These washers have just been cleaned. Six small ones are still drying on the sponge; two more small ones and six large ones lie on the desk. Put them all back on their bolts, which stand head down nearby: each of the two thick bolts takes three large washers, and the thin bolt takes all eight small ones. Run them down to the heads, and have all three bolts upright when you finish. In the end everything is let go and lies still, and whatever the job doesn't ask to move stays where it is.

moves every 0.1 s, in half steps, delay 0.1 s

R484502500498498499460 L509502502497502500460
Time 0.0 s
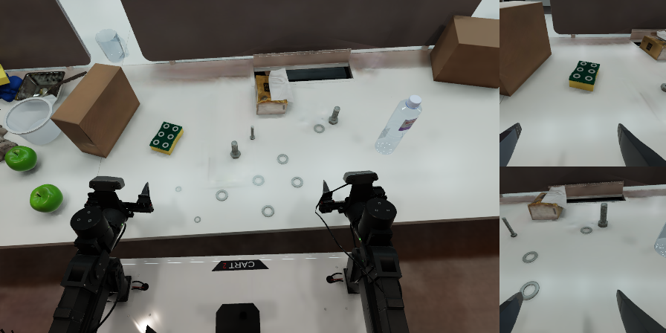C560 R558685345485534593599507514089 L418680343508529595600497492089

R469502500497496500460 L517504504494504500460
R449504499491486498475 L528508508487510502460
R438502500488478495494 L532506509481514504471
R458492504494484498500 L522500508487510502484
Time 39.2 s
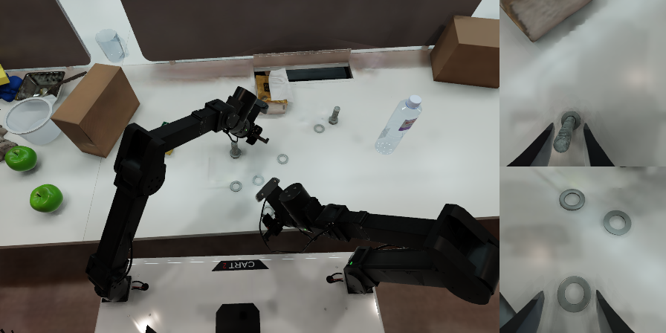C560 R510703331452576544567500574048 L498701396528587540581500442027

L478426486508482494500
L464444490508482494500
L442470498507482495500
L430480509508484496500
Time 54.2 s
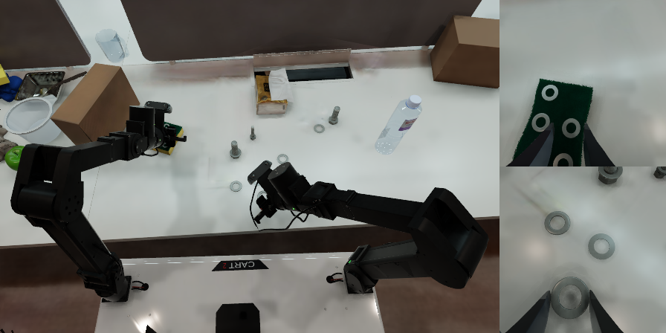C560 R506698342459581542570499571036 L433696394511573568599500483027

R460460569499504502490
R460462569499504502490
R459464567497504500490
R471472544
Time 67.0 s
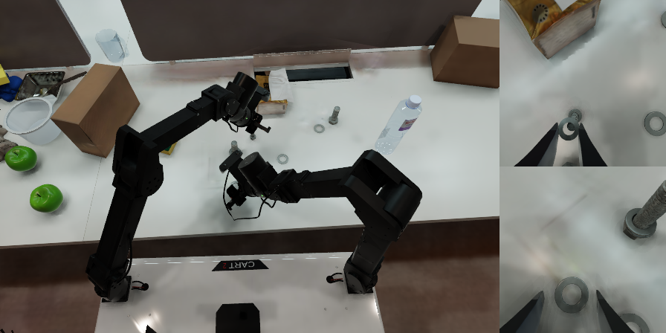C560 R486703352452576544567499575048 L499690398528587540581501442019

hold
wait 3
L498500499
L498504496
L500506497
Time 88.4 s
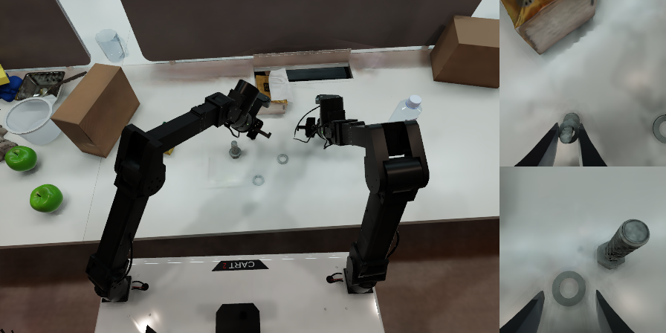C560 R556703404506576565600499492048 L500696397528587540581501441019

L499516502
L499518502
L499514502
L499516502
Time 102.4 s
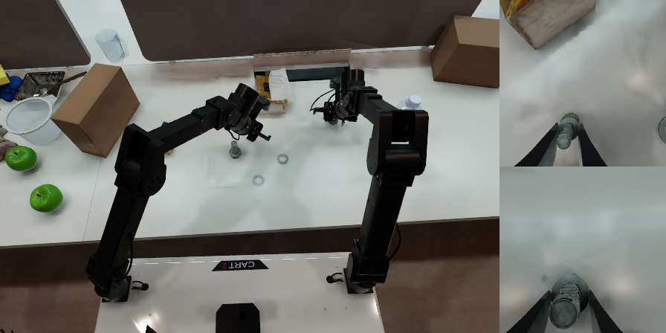C560 R568701413502587550600499497035 L500700397528587540581501442019

R500512500499500502514 L499506502501500498509
R499510502497500500512 L499506502500500500506
R500510500 L497502503
R500510497
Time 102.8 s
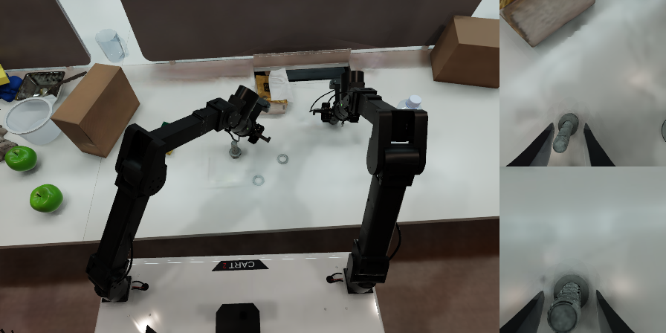C560 R568701413502587550600500497049 L500701397528587540581501441027

R500508497
R500506497
R500506497
hold
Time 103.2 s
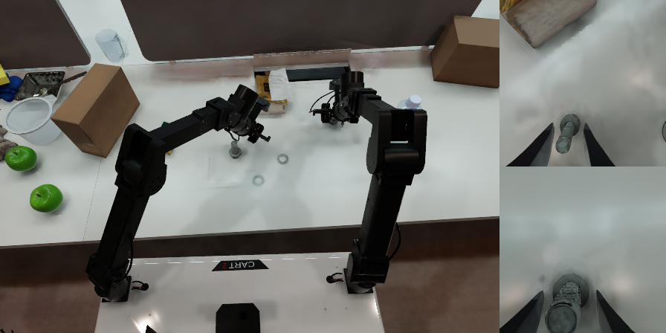C560 R568702413502587549600500497049 L500701397528587540581501441027

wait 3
R501488490503498500500 L498486496501498498500
R498476477 L494472492
R477474462506488500500 L490444487504490495500
R458476454510480501500 L489422483507484495500
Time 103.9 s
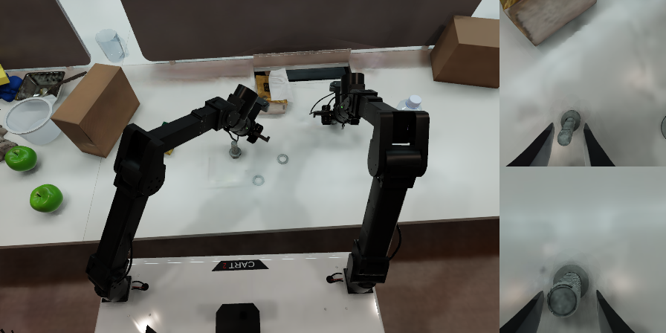C560 R567700409501587550600499499049 L498697396528587540582500442027

R463488469507484501500 L492444488505488497500
R457490477510486501500 L484472491504490498500
R449492467510486501500 L471488494504488498500
R438492458510484501500 L466478500505484497500
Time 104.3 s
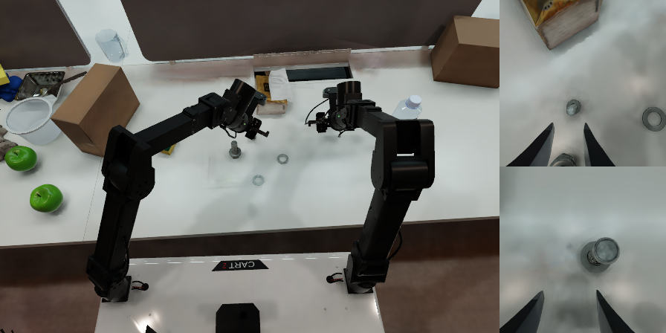C560 R560699402496585552600500508049 L496691394527586544585500447027

R437492460510484501500 L452476507510484495500
R439494461510484501500 L434486507510484495500
R438496458510486501500 L425492508508486496500
R462494476508492499500 L453490510507490495500
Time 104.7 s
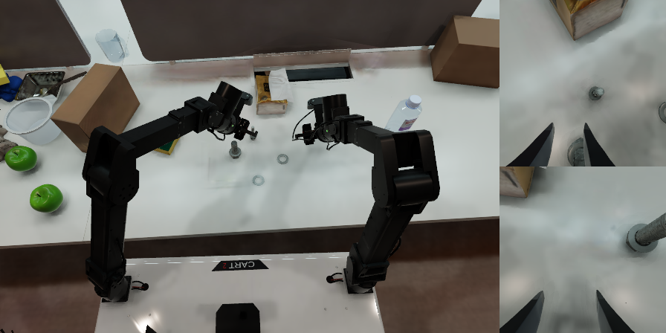C560 R547699393489583555598500519049 L486689393524584548589501455027

R464494478507492501500 L455490509507492495500
R453496468509490502500 L446494505507490495500
R438500458509486502500 L428496508508488496500
R460498476507492501500 L454492508507492498500
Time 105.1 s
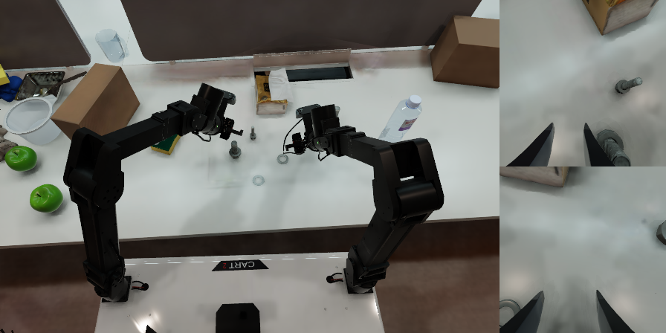C560 R539699386484581557596500527049 L475689394522583552592500461027

R463498479509494502500 L455494507507492498500
R453502468509492502500 L445496503508492496500
R438504458507486504500 L427498506508488496500
R454508471507488504500 L426496511510488498500
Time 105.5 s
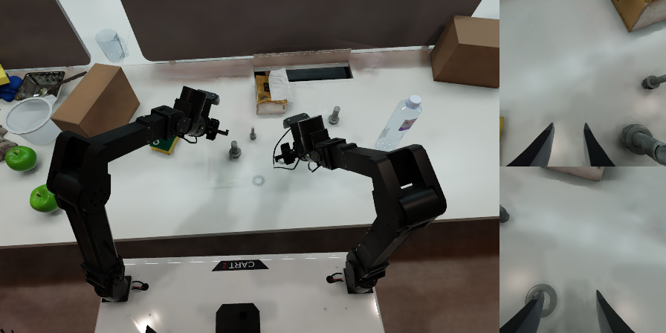C560 R529700380479579558594500534049 L464690395519581555594500467027

R472512484509492502500 L430498509510488498500
R479516490509494502500 L431500507510490498500
R487510497506496502500 L428500508508490496500
R496502502 L428500508510488498500
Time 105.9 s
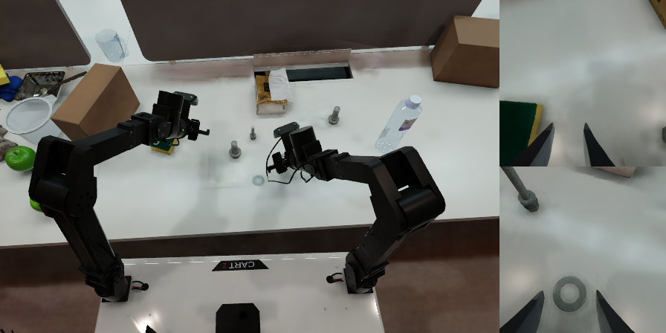C560 R523703376474577559592500540049 L449691395515579560597501475027

L431500507510490498500
L435500508510490498500
L444500508508492496500
L455500507507494498500
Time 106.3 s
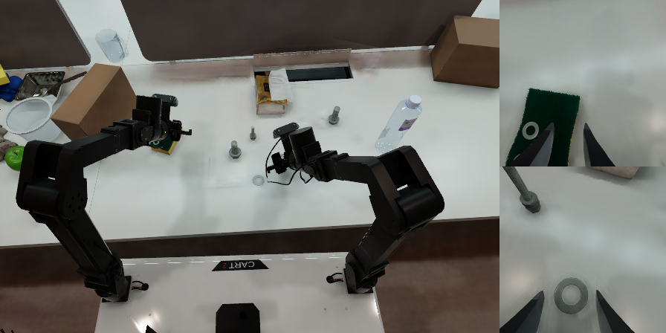C560 R523703376474576560592500540049 L434693396510576564599500483027

L465500504507496498500
L473498504506496500500
L485496503
L489500504506498500500
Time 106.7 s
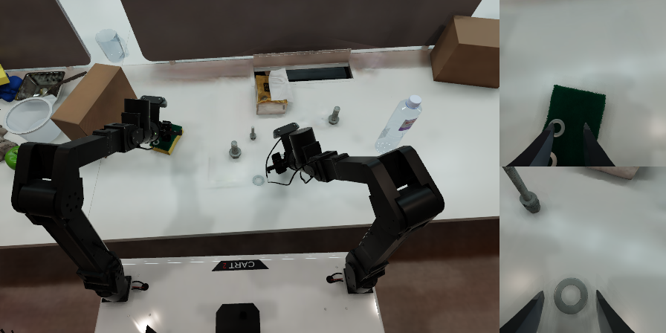C560 R523703376474576560592500540049 L429693397509575566599500486027

L487504502506496500500
L487504502504496498500
L487506502
L487508502503496500500
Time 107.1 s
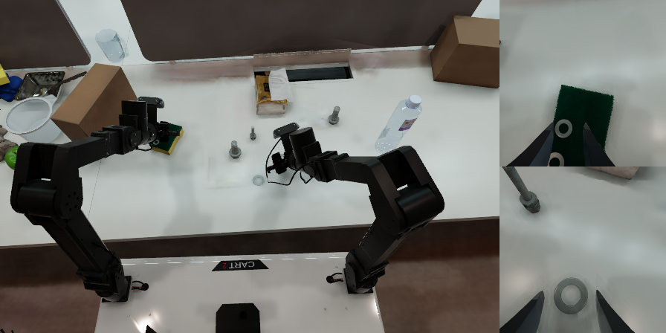C560 R523703376474576560592500540049 L427694397508574567599500488027

L489512501
L493508502
L494504500
hold
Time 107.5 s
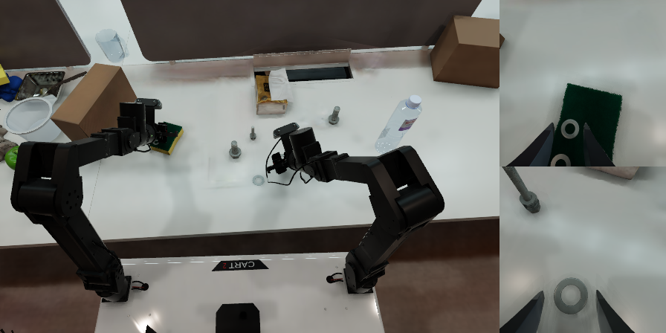C560 R523703376474576560592500540049 L425696397507573568599500489027

hold
hold
hold
hold
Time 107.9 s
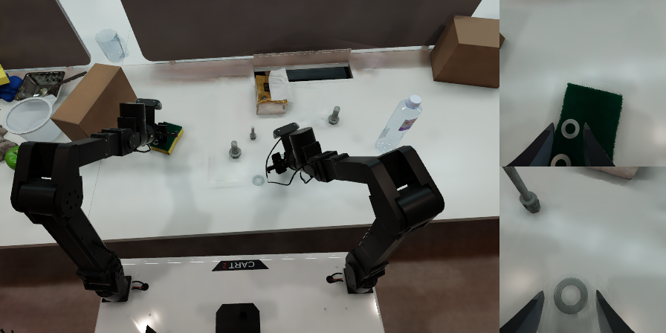C560 R523703376474576560592500540049 L425696397507573568599500489027

hold
hold
R498510499 L500508500
R498520499 L498518499
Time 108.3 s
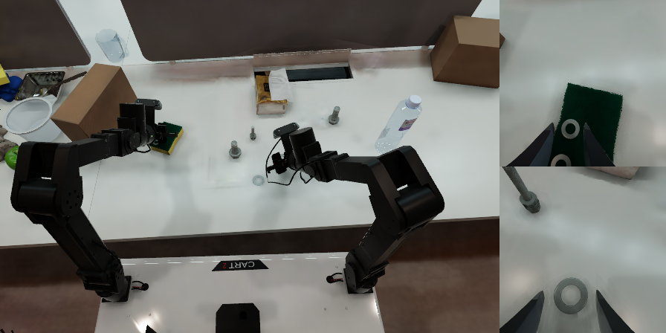C560 R523703376474576560592500540049 L425696397507573568599500489027

R498522499 L498522499
R497518500 L500522500
R498510499 L502518501
R501508496 L502516501
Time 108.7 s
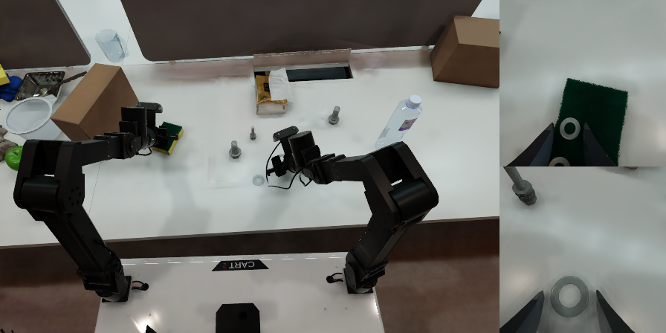C560 R523707376474576560592500540049 L425700397507573568599500490027

R501506496 L500510500
R500504497 L500506500
R500504497498500499460 L501506498500500500472
R501506496497500497460 L501504498500498500472
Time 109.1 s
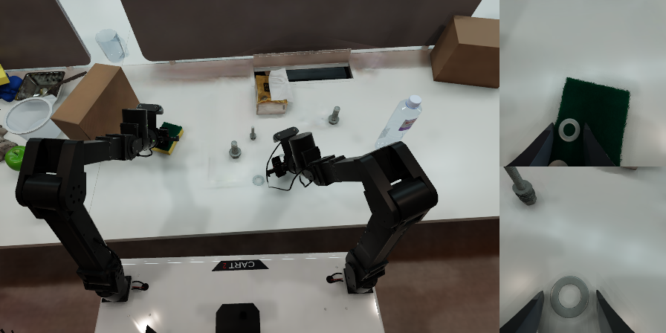C560 R523707376473575561592500540042 L425701397507572569599500490023

R501506496497500497464 L500506497498500499482
R501504496497500497465 L500506497498500499482
R501504496498500499465 L501506498498500499482
R501496498 L501492498
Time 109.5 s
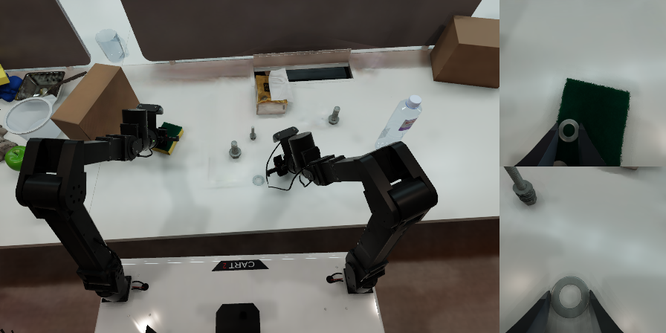C560 R523707376474575561592500540036 L425701397507572569599500490019

R499486502 L500476500
R502476504 L511470499
R506464508500504500490 L523468501500502500490
R522452527500510500490 L548472502497510500490
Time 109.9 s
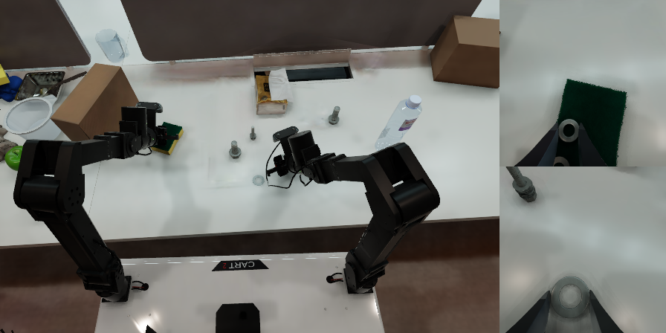C560 R523706375475577558592499540036 L425698397507573568599500489019

R540448539496518499490 L565474500494516500490
R551454545496518499490 L577476499493518502490
R555460544496516499490 L577480499492516501490
R547466540497514500490 L569486498492514501490
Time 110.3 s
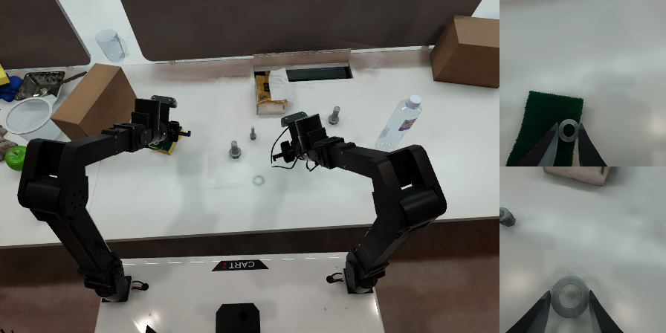C560 R531698382482579558595499531036 L438694397513575565598500479019

R546470541497512500490 L565488497493512502490
R549472544496512499490 L569488498493512502490
R549472544497512500490 L569488498493512502490
R551472545497512500490 L571488497493512502490
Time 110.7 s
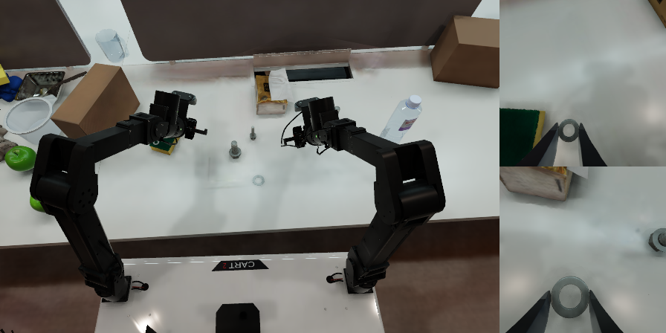C560 R541693390488581557597499522036 L452692397519578560595500470019

R552474547494512500490 L572488498493512502490
R549474544496512502490 L569488498493512502490
R549476544497512500490 L568488497493512502490
R552478547497512500490 L571490497495512503490
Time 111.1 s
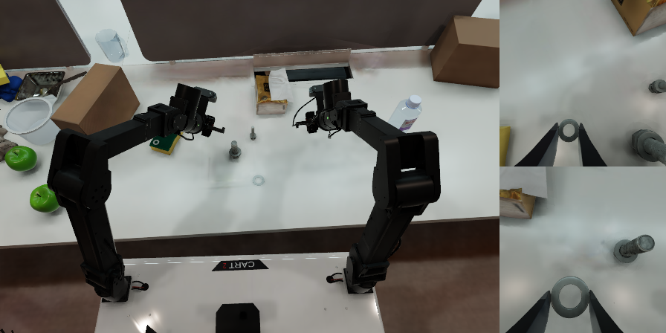C560 R551690399493584554599499514036 L466690398523581555592500462019

R551478545497510500490 L571490497495512503490
R550480543496512502490 L571490497492512504490
R551482545496512502490 L571490497492512504490
R548484543496512502490 L568492494495512503490
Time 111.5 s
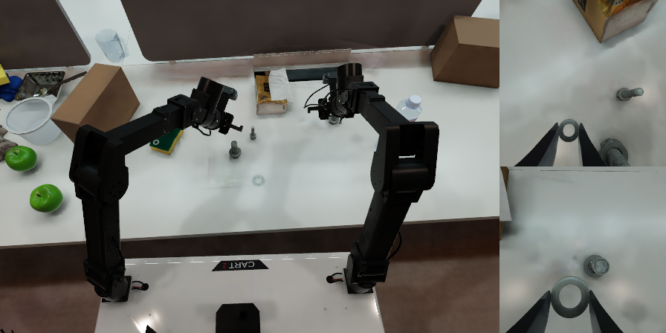C560 R562687409499586551600499504036 L482688398526583549588500453019

R532492530497510500490 L562494495495510503490
R518498515499506502490 L551494499495508503490
R509500511502506501490 L541494498495508503490
R508496512 L532496496496506502490
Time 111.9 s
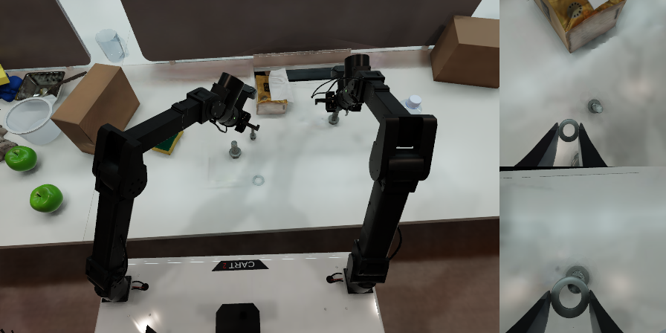C560 R566688412501588548600499500036 L492687398528585545585500447019

R507494514504506501490 L527496496496506502490
R508492512 L523496498
R507490511 L517498496499504502490
R505488510 L514502496499506502490
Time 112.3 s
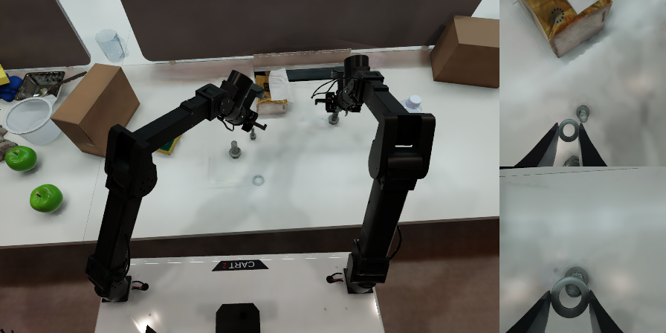C560 R567689412501588548600499499036 L496688398528586543584500445019

R505486510 L515504497499506502490
R505486510 L514504499499506502490
R505488510 L517504499497506500490
R502490507 L513500498
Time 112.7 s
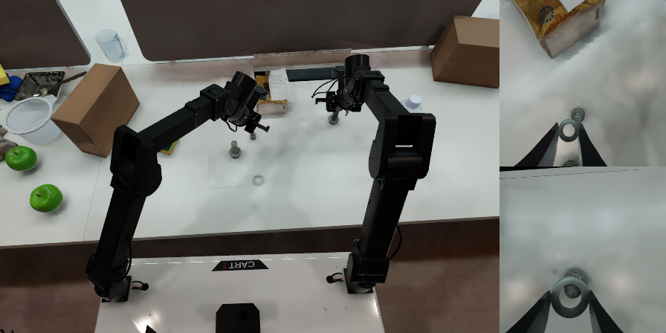C560 R567689413501588548600499498036 L498689398528587541582501443019

R500492506 L507498495
R500494503 L505494497
L504494498
L504494498
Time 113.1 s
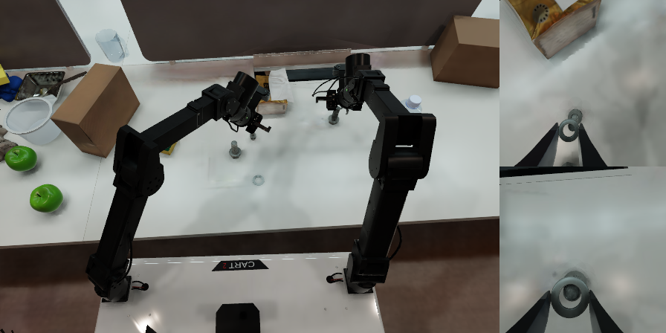C560 R568688413502587549600500498036 L499690398528587540582500442019

L504494498
L504496498
L501498498
hold
hold
